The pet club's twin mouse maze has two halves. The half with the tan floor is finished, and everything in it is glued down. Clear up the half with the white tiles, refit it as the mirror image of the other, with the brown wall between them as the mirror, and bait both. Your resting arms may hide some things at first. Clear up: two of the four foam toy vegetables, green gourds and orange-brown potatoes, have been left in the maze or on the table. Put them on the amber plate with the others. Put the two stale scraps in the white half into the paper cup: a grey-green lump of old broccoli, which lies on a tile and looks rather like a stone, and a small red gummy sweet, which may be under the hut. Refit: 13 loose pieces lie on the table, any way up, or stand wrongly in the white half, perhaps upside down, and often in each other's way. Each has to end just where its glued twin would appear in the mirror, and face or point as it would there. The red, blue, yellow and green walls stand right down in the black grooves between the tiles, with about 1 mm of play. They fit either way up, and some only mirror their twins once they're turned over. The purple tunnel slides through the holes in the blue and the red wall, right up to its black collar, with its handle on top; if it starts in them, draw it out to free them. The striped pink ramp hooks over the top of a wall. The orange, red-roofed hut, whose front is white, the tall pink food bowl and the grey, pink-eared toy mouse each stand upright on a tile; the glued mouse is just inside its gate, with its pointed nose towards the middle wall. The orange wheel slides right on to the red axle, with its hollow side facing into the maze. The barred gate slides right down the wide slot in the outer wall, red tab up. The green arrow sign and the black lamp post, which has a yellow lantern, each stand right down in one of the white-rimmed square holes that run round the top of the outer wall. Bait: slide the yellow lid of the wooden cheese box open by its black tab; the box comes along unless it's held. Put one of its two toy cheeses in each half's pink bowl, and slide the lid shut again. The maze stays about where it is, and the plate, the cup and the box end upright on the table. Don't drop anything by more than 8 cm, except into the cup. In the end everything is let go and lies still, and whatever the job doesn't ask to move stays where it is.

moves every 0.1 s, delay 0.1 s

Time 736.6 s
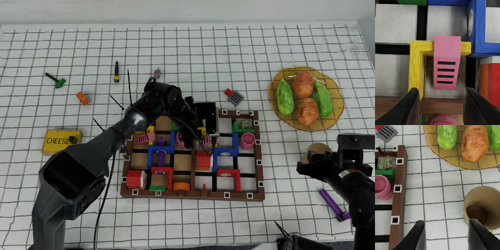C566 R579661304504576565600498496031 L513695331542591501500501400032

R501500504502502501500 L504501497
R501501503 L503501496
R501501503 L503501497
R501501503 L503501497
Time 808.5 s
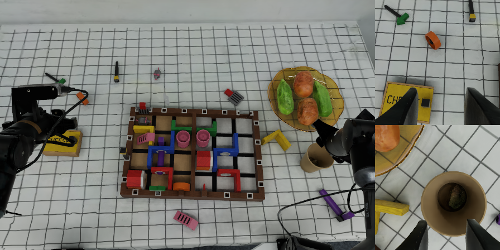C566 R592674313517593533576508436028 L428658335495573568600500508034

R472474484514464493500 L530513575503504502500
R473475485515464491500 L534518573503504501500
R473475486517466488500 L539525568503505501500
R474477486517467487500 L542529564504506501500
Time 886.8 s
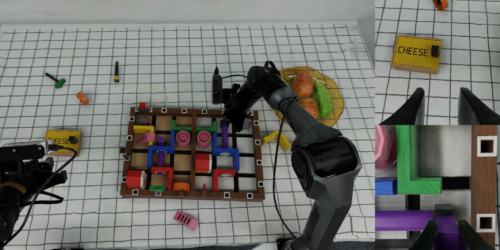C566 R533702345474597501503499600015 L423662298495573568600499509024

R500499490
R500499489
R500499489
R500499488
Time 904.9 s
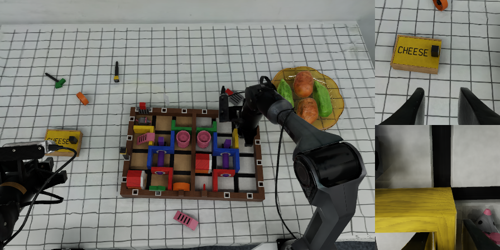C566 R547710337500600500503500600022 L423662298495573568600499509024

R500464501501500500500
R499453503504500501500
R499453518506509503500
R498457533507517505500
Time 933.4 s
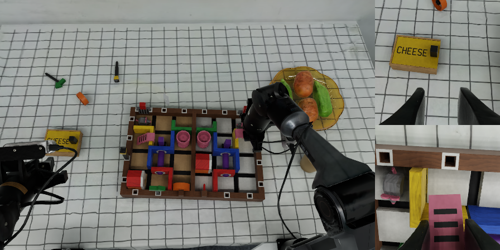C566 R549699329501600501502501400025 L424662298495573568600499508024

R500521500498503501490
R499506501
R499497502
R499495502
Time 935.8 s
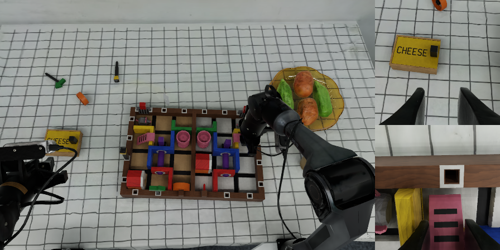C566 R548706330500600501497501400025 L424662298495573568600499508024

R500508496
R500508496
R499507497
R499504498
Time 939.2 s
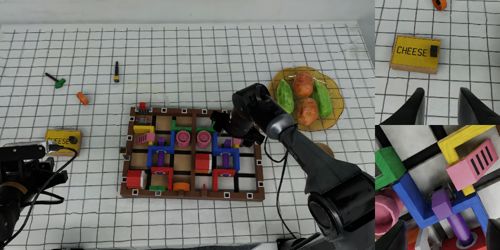C566 R533690324499600503594502467058 L424662298495573568600499508024

R487496497503459497500
R487496498503459497500
R487495498503459497500
R487496498503459496500
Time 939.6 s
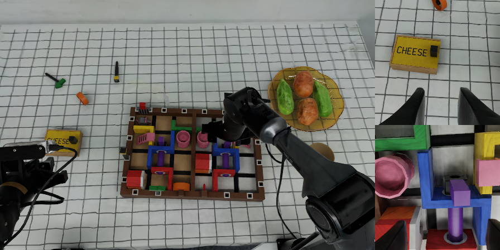C566 R528690322498600504599501510058 L424662298495573568600499508024

R487496498503459496500
R487497497503459496500
R487498496502459496500
R487498496502459496500
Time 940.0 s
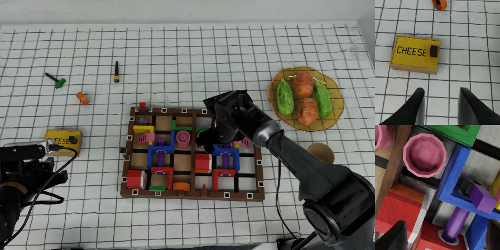C566 R523690319499600505585499552058 L424662298495573568600499508024

R487498496502459496500
R488497495503459496500
R488497495503459496500
R488497495503459496500
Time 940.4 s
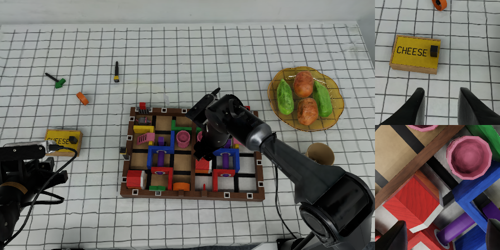C566 R520690317499600506559496580058 L424662298495573568600499508024

R487497495503459497500
R487498495502460496500
R487500495502460496500
R491509498499470495500
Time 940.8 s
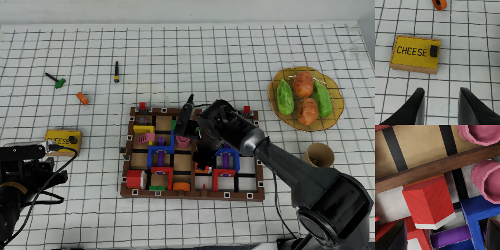C566 R515690314499600506519494598058 L424662298495573568600499508024

R496518499497480494500
R499515502498490495500
R500508503499496497500
R500501503
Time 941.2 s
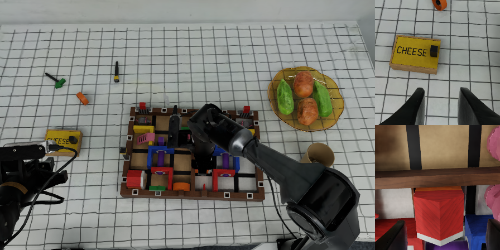C566 R514695312503600502504498600058 L424662298495573568600499508024

R500498504
R500497504
R500497503
R500498502
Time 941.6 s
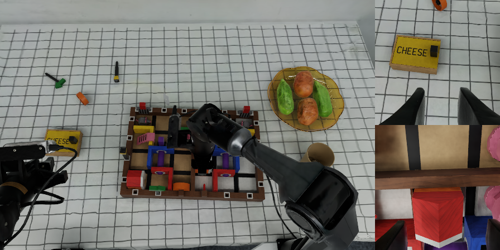C566 R514695313503600503503497600058 L424662298495573568600499508024

hold
hold
hold
hold
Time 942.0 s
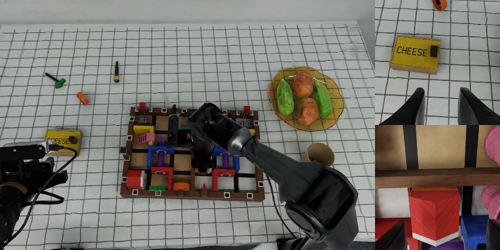C566 R514694313503600503502497600058 L424662298495573568600499508024

R499501496
R498502492
R499512493498500498500
R501523495497501496500
R503530498497502497500
R503534498498502498500
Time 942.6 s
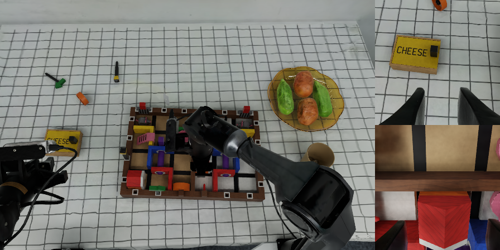C566 R514699311507600500500500600058 L423662298495573568600499508024

R501523500
R500513501
R500505501
R501503500
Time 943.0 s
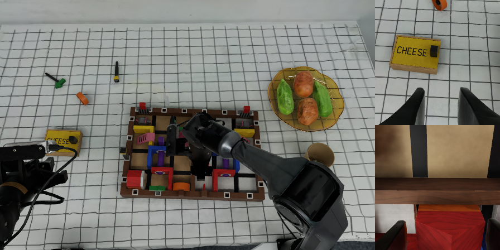C566 R514704311507600500500500600058 L423662298495573568600499508024

R501503500501502500460
R501503500501502500460
R501502500500501501460
R501502500500500501460
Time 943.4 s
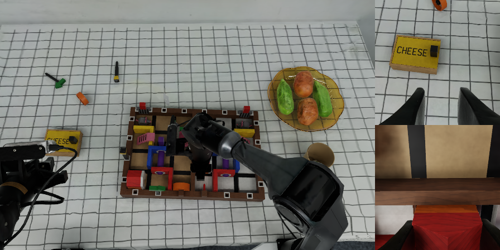C566 R514704311508600500502500600045 L423662298495573568600499508024

R501502500500500500460
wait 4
R501489500
R501477500
R501462500503500503490
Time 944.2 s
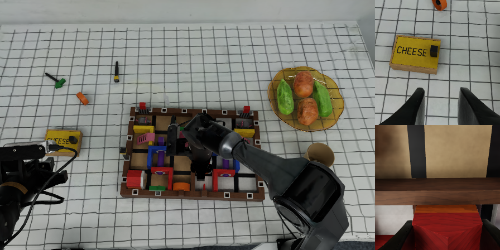C566 R514704311507600500502500600045 L423662298495573568600499508024

R499447501507500507490
R504446501509510510490
R509450500508520511490
R515466498504531509490
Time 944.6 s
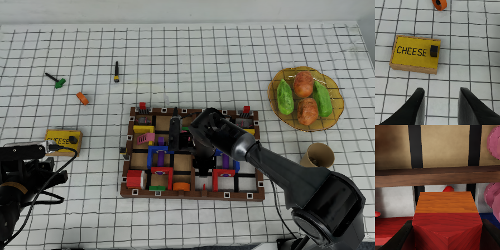C566 R516688312498599510514490599045 L423662298495573568600499508024

R518481495499537507490
R519491493496540505490
R519493492496540505490
R518493492496541505490
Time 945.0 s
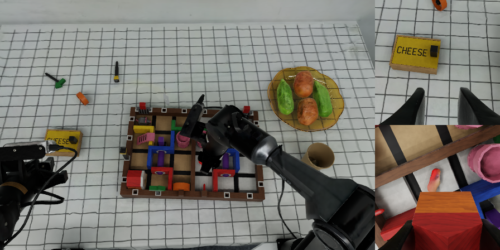C566 R522687312497599510554493584045 L423662298495573568600499508024

R518493492496541505490
R517494492496541505490
R517495491496540504490
R516495491496540504490
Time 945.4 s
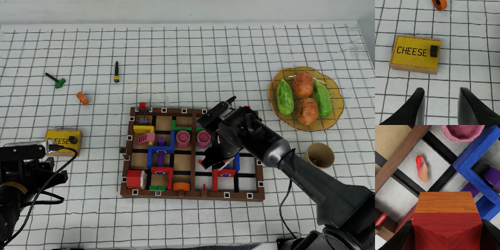C566 R528687310498600508585498552045 L423662298495573568600499508024

R516495490496541504490
R516495490496541505490
R516495490496541505490
R515495490496540504490
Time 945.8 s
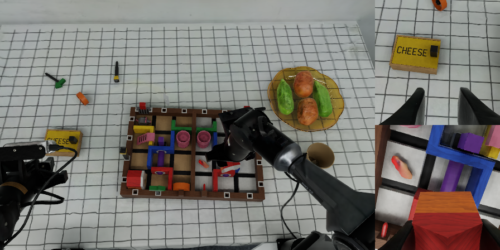C566 R533687308498600506599502515045 L423662298495573568600499508024

R514496490496540504490
R514496490496541504490
R514496490496541504490
R513496489496541504490
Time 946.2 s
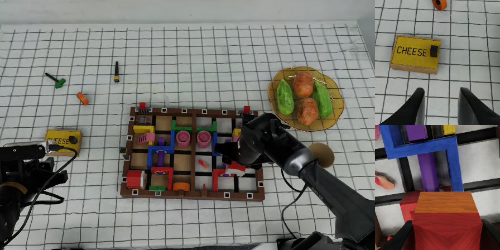C566 R539688306497600503594504466045 L423662298495573568600499508024

R513497489496540503490
R513497488496540503490
R512497488496540503490
R512498488496541503490
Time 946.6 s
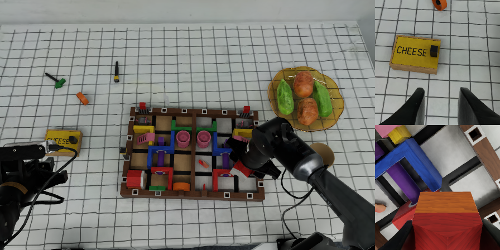C566 R543688303496600502574504433045 L423662298495573568600499508024

R511498489496541503490
R511498489496541503490
R511498488496541503490
R510499488497540503490
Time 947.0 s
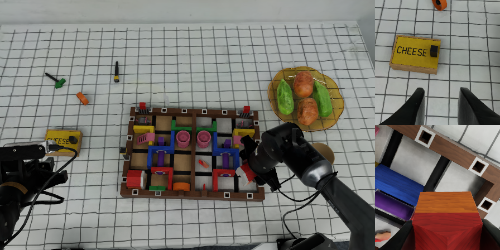C566 R548690300495600500531501405045 L423662298495573568600499508024

R509501488497539503490
R506509491498529502490
R503517494498519502490
R499513498499509502490
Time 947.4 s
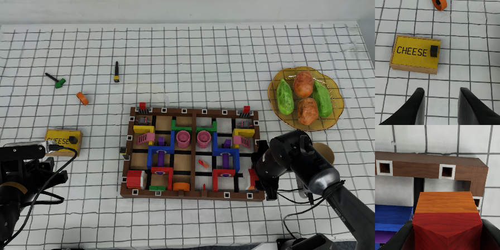C566 R551694297494600499501499400045 L423662298495573568600499508024

R498505500500504502490
R497500500
R498498499
R498498499
